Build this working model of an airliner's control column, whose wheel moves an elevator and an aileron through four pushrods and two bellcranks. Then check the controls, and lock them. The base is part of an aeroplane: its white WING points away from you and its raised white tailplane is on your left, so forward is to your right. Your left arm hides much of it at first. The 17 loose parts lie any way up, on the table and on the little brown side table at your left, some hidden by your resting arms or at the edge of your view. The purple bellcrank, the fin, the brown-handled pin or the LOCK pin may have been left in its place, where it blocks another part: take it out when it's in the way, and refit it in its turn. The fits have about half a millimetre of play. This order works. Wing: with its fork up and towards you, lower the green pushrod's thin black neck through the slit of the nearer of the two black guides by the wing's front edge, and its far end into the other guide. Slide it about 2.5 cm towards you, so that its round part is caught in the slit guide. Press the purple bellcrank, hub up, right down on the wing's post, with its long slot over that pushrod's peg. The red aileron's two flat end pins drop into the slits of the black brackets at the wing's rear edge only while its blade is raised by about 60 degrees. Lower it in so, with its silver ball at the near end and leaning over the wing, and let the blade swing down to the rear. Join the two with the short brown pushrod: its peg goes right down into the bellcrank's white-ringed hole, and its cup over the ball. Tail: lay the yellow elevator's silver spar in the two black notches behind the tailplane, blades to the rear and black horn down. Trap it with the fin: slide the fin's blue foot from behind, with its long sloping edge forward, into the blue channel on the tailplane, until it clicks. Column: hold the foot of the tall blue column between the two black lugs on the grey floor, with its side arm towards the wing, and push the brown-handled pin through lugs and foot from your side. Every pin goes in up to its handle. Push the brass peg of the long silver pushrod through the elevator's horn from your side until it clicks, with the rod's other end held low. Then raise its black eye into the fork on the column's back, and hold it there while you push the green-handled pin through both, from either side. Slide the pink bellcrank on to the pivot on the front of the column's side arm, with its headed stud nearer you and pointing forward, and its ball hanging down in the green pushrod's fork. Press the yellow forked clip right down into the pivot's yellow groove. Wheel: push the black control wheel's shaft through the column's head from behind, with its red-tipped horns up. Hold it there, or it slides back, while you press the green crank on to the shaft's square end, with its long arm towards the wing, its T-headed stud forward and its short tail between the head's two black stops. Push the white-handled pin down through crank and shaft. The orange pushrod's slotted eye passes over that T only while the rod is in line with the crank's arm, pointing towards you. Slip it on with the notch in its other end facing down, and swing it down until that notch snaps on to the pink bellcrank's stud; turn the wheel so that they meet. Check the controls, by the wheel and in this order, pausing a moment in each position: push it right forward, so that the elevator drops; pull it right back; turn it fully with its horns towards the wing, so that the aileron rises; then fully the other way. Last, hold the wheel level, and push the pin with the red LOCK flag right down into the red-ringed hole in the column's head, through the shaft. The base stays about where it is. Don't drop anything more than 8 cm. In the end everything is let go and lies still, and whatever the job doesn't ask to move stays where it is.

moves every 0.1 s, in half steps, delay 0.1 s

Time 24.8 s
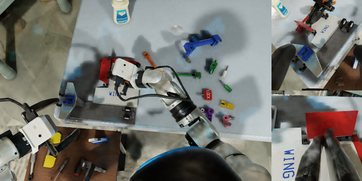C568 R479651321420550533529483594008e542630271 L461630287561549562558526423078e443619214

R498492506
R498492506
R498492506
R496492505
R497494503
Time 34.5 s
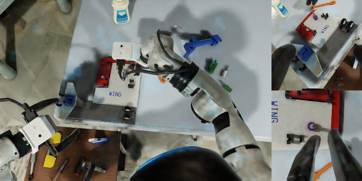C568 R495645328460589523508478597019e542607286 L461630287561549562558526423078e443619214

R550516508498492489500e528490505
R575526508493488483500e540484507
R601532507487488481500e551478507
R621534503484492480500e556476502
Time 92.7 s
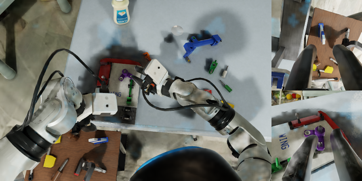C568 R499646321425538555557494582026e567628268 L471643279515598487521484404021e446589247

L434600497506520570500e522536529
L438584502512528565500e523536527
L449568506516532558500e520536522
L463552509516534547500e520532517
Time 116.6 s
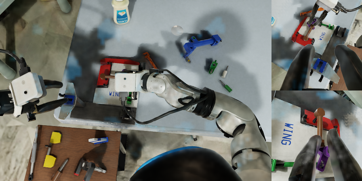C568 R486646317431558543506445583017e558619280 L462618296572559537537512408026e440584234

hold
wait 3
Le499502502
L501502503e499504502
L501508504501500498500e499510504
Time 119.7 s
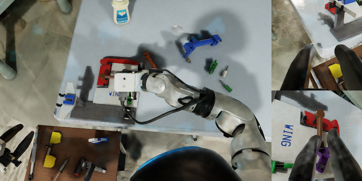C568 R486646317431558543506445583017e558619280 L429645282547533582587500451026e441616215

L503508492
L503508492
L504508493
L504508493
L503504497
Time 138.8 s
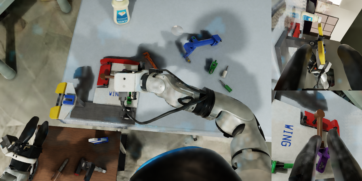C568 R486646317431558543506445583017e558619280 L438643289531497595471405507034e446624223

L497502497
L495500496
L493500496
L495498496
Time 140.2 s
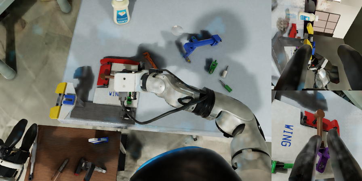C568 R486646317431558543506445583017e558619280 L434634285535498594480402505034e442617219

L515436475503520505500e485456482
L512470489500510500500e494480494
L506492496
hold
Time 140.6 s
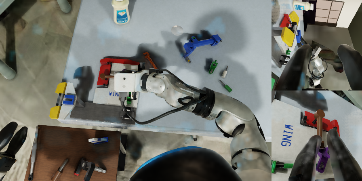C568 R486646317431558543506445583017e558619280 L435624281544499590486401506034e439610216

L497496501
L496496501
L496498501
L496498501
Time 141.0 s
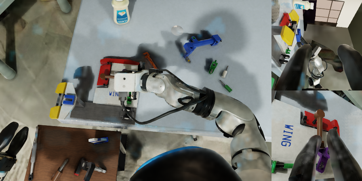C568 R486646317431558543506445583017e558619280 L436624281544499590485401506034e439610215

hold
hold
L507498504501506503500e498498506
L532494513501518509500e497494514
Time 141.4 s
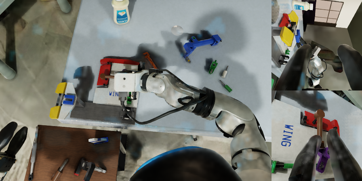C568 R486646317431558543506445583017e558619280 L435623281544498590485401505034e439610216

L567492520499536516500e497488520
L600490521495552526500e495482526
L623490516497566533500e495476532
L635496501496574537500e497472535
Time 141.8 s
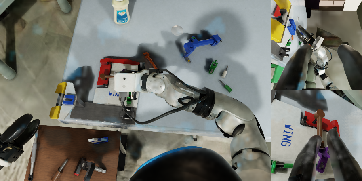C568 R486646317431558543506445583017e558619280 L448620284563503577498400506034e438607220

L632508483494576542500e497470535
L619518466494572544500e499468529
L601524456494566544500e501468523
L579528453494556538500e500472519
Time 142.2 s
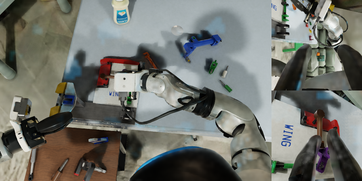C568 R486646317431558543506445583017e558619280 L471620281587523543526403501034e438601226

L556526458494544530500e501480515
L534520469496528520500e501488509
L516512484497514509500e501494504
L506506496
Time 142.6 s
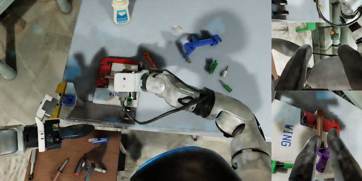C568 R486646317431558543506445583017e558619280 L479624273590539520541409495034e438598228

hold
hold
L503498503
L503498503
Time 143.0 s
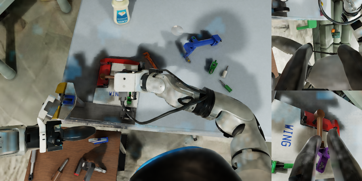C568 R486646317431558543506445583017e558619280 L480625272590540519542409495034e438597228

hold
hold
L506510500502502501500e500506500
L522540492503508505500e501520498
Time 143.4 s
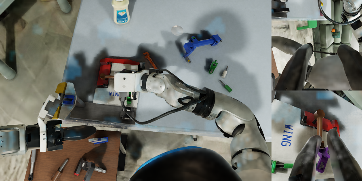C568 R486646317431558543506445583017e558619280 L480625273590540519542409495034e438598228

L544576481505514510500e502538494
L567598472509518511500e506554489
L587594468515518505500e510562482
L596578467520512498500e512564477
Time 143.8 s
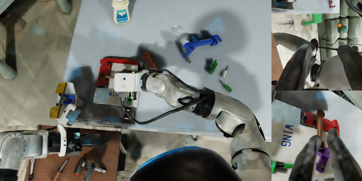C568 R486646317431558543506445583017e558619280 L488639268589545512546412490034e439605227

L595554469521506494500e514558471
L580530474519500494500e514548471
L556510485515498494500e510530478
L528500493508498496500e504514487
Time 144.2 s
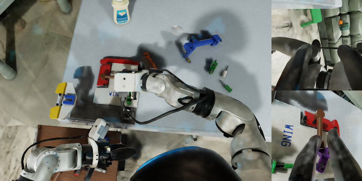C568 R486646317431558543506445583017e558619280 L503649263590541513543412480034e441614223

L511498498
L506498496
L506498494
L506498494
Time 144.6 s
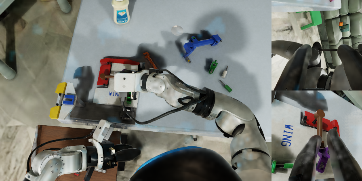C568 R486646317431558543506445583017e558619280 L505649263590541515543413478034e441616222

L504498493
L504498495
L503500497
L503500497500502500500e500502500
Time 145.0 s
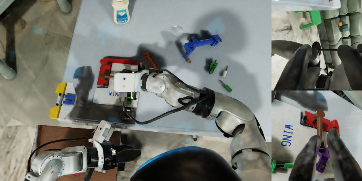C568 R486646317431558543506445583017e558619280 L505649263590540515543412478034e441616222

L508504494501508503500e501500509
L514510490504516508500e502500520
L518518483506528513500e504498533
L520526477508536520500e505496542
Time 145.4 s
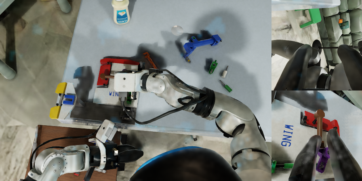C568 R486646317431558543506445583017e558619280 L507649262591541511542413474034e442616224

L518534472510542527500e508492551
L510542470512548534500e511486556
L500546468514554539500e513480561
L486552472516556546500e518472565
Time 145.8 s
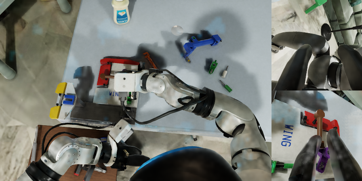C568 R486646317431558543506445583017e558619280 L510654258584554491545423456034e443614233

L469554479519558551500e520466566
L453554490521558558500e524458565
L434552501523556563500e528452562
L418544517526552566500e530446556
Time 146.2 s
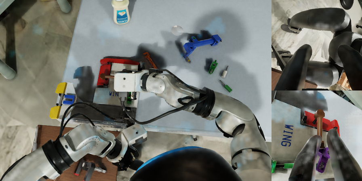C568 R486646317431558543506445583017e558619280 L505662255558578474545444430034e447607245

L405532531528548567500e530442548
L401518545528544567500e533442541
L398504552529538565500e531444534
L402492558528532560500e531446527
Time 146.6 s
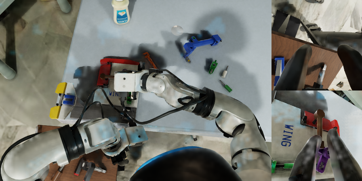C568 R486646317431558543506445583017e558619280 L489666261517596478536473411034e452597254

L411482558526528555500e527450520
L423478554523522546500e525460515
L438478547519516536500e518468508
L456484536515510524500e511480504
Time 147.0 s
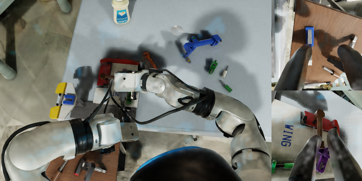C568 R486646317431558543506445583017e558619280 L474664269486599490525494403034e457589258

L475490523510504514500e508490503
L485494518508502509500
L490494516506502506500
L492494516507500504500
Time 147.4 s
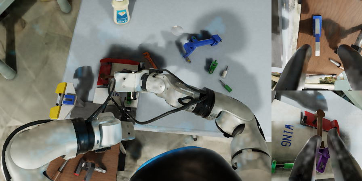C568 R486646317431558543506445583017e558619280 L471663271479598493523498403034e458587258

L492494516507500504500
L492494516507500504500
L494494513505500504500
L495496509
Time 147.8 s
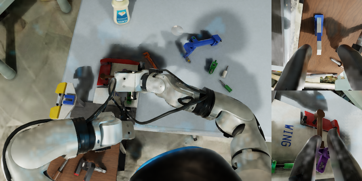C568 R486646317431558543506445583017e558619280 L471662272478597494523499403034e458587258

L498498506
hold
hold
hold
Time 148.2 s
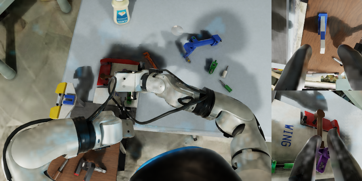C568 R486646317431558543506445583017e558619280 L470662273477597496523501403034e458587259

hold
L498506499500500500487
L496512499500500500487
L496516499500500500493
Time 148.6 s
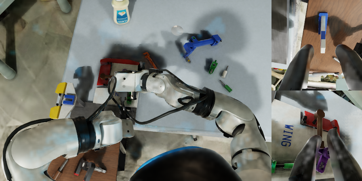C568 R486646317431558543506445583017e558619280 L470662273477597496523501403026e458587259

L496518499
L496518499
L497518497
L497518497
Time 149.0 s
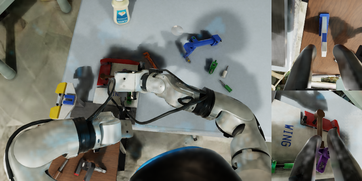C568 R486646317431558543506445583017e558619280 L469665273477597496523501403022e458589259

L497518497
L497518497
L497518497
L495518496
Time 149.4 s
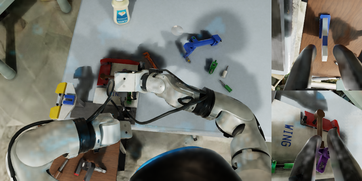C568 R486646317431558543506445583017e558619280 L468667273477597496523501403022e458591259

L497518497
L497518497
L495520496
L497514497
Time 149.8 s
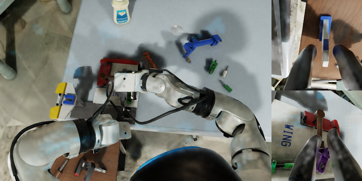C568 R486646317431558543506445583017e558619280 L468670273477597496523501403022e458592259

L499512496
L499510496
L499508496
L499506496
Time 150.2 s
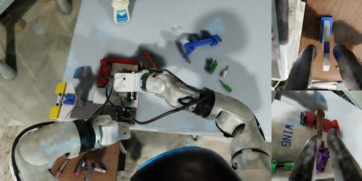C568 R486646317431558543506445583017e558619280 L467671273477597496523502403022e458593259

L499506496
L501504496
L502504494
L501504496
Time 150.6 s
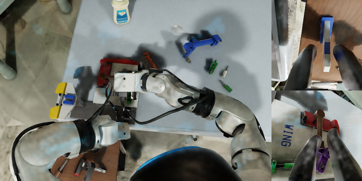C568 R486646317431558543506445583017e558619280 L467671273477597496523502403022e458594259

L501502496
hold
hold
L501500498500500500478
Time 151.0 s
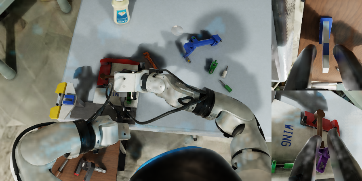C568 R486646317431558543506445583017e558619280 L467672273477597496523501403022e458594259

L501500498500500500478
L500500500500500500491
L500500500500500500494
L500500500500500500494
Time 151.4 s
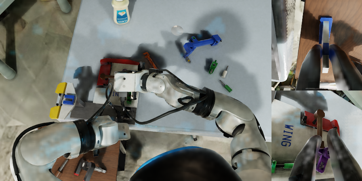C568 R486646317431558543506445583017e558619280 L467672273476597496522502403007e458594259

L500500500500500500494
L500488500
L500476500
L499466502
L497464501
L498476499
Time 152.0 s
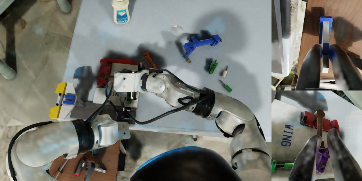C568 R486646317431558543506445583017e558619280 L467668274476597497522502402007e457591258

L500488500
L500496500
L499496504
L499496504
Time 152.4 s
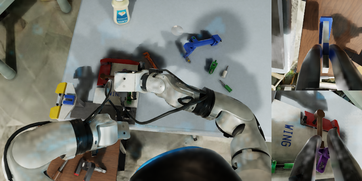C568 R486646317431558543506445583017e558619280 L467666273476597496522502402007e457590258

L499496504
L499496502
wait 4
L485488506
L471476511
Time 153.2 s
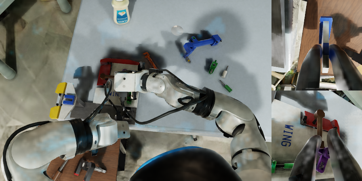C568 R486646317431558543506445583017e558619280 L467665273476597496523502403007e457588257

L466450531503502492493
L469434547504504487493
L479416556506508483493
L487410557506512483493
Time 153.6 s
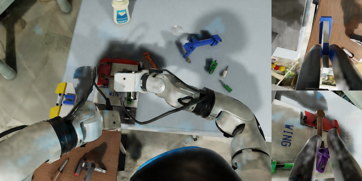C568 R486646317431558543506445583017e558619280 L462655280482598499523503403007e454580253

L488400553507516485493
L485394550506518487493
L474390540504520493493
L463388530504520499493
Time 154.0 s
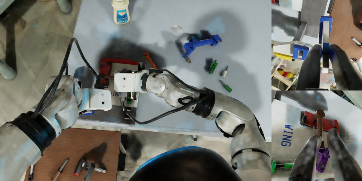C568 R486646317431558543506445583017e558619280 L460637289492600504515506401007e453572247

L434424533501520509493
L413464540497518516493
L410518541493514521493
L418550538492514523493
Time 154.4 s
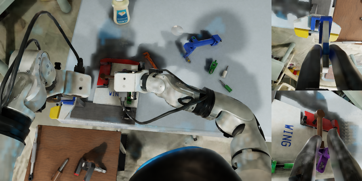C568 R486646317431558543506445583017e558619280 L449626295489599505504505400007e453571246

L439556526492512518493
L451546519496510513493
L466528512499506510493
L477520507499504508493
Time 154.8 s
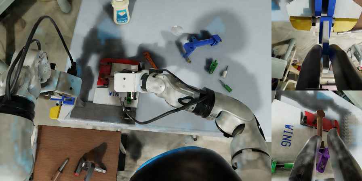C568 R486646317431558543506445583017e558619280 L440635299481598500496500400007e454578253

L486508504500502506493
L491504501
L493502502
L494502500
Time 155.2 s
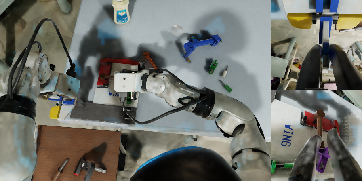C568 R486646317431558543506445583017e558619280 L438637299479598501494500400007e454580253

L494502500
L494502500
L494500500
L496500501
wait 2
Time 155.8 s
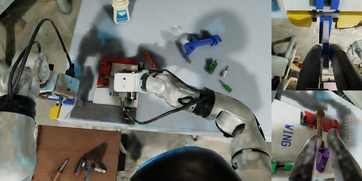C568 R486646317431558543506445583017e558619280 L438637299478597501494500400007e454580254

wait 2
L503504499
L504506499
L506508500
L504508499499498502493
L504510499
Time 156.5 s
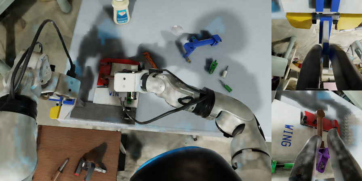C568 R486646317431558543506445583017e558619280 L438638299477597501495499400007e454580254

L504510499
L502506501
hold
hold
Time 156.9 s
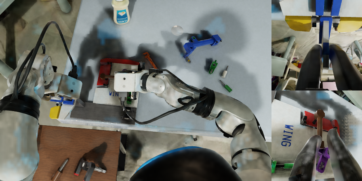C568 R486646317431558543506445583017e558619280 L438639299477597500495499400007e455580254

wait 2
L502502501
L504502499
L509502499
L500500500
L500500500500500500493
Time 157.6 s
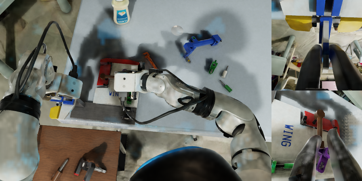C568 R486646317431558543506445583017e558619280 L439639299476597500496499400007e455580254

hold
hold
hold
L503500499499500497493
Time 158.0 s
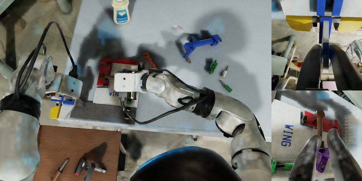C568 R486646317431558543506445583017e558619280 L438639300476597500496499400007e455580254

L504502499
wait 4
L503502497
L503504497
L503504497
